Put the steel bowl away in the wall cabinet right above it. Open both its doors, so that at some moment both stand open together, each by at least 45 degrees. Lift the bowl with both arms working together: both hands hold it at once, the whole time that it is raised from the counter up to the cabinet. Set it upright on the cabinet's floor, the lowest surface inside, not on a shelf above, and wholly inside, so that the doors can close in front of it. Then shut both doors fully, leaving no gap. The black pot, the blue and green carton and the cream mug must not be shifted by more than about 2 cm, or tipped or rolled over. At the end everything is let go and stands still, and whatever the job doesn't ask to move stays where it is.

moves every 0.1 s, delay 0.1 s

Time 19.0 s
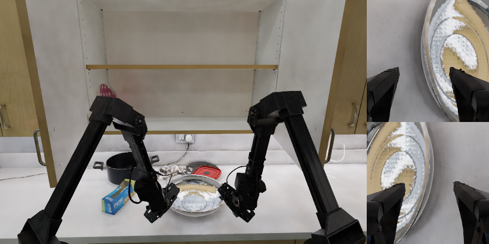C514 R547632433495557582568562460050 L484632431501557582566438542051

R500498501 L501497501
hold
hold
hold
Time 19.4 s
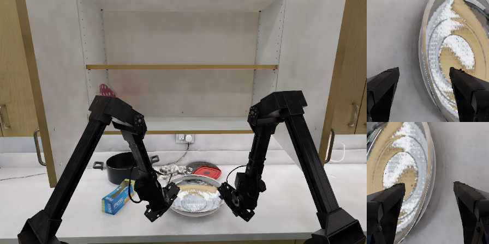C514 R547631433495557582568562461050 L484631431501556583566437542051

hold
R500503505 L500504504
R501507510 L500508509
R502516517 L498516516
R507524521 L494525521
R509529526 L492530527
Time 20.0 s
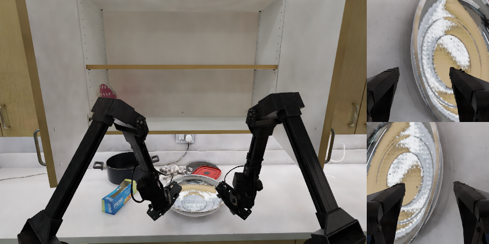C514 R545633438493556583568563463050 L486632435502555583566436540051

R509531530 L492532530
R507529529498501500493 L494530528498499501492
R506526526498501500493 L495527526498499501492
R506522520498502500492 L494522520498500501492
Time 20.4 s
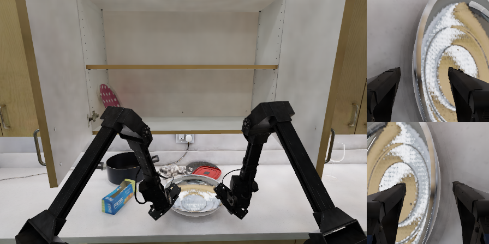C514 R545641448493556582568563463047 L486640445502555583565436541046

R505518515498501499495 L494518515
R505512508 L494513508
R506509503 L494510503
R507507500499501499460 L494508501498500502460
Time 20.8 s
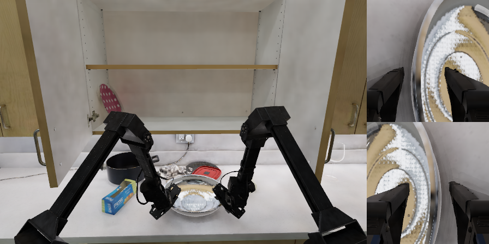C514 R544645453493557582568563462041 L486644450502556583565436541041

R507506499499501499460 L494507500498500502460
R507506499499501499473 L494506500499499501475
R505505499499501499490 L499502500500500500489
R505504500500501500490 L498502500500499500489
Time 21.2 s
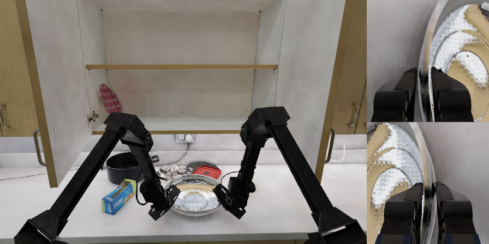C514 R545645453494557582568562462010 L485646450502557582566438542012

R503503500500501500490 L499501500500499499489
R504502500
R504502500
R503502500
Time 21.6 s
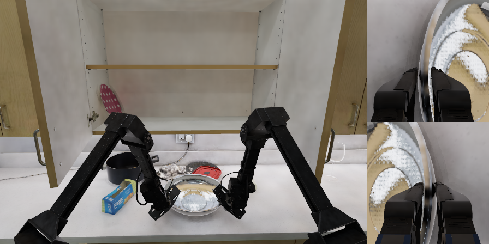C514 R545646453494557582569562462010 L485646450502556583567438541012

R503502500
R503502500
R503502500
R503502499
R503502498
R503502498
R503502498
R503502498
R503502498
R503502498
R503493498 L499491500
R503484499 L499483499
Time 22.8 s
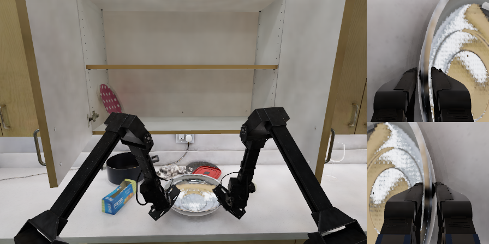C514 R545646453494557582569562462010 L485646450502556583566437542012

R501471494 L498469495
R499459492 L496457493
R494447485503501501491 L491446486
R490441477503501501491 L488441478503500501490
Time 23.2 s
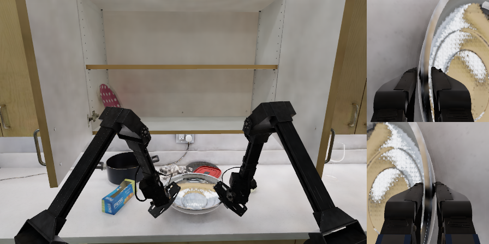C514 R545639449494559580569561460010 L485639446502559581566438543012

R488439470503501501491 L485437470503500501490
R485437467503500501491 L483436467
R485436466 L482436466
R485435466 L482436466
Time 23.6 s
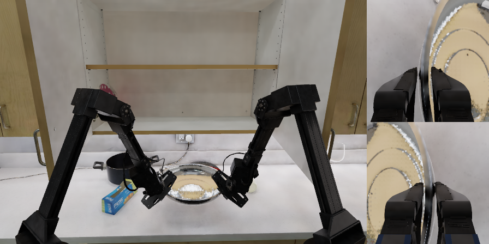C514 R541621438495559581569561461010 L481620435502558581566438542012

R486434468 L482436468
R487434470502501502491 L483436469
R488434474501502502491 L485435474
R489432477501502503491 L485434477
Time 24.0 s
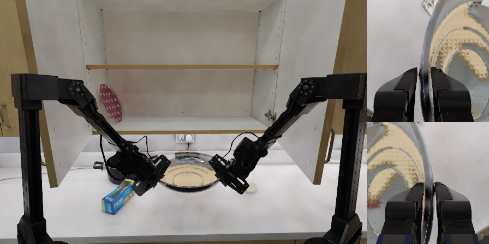C514 R537599427495558581571560462009 L476599423502557582567438542012

R490430484501502504492 L486433484
R490428491502503504492 L487431489
R494427498502504504492 L489430497501497499490
R497424503502504503492 L492428502501497499490
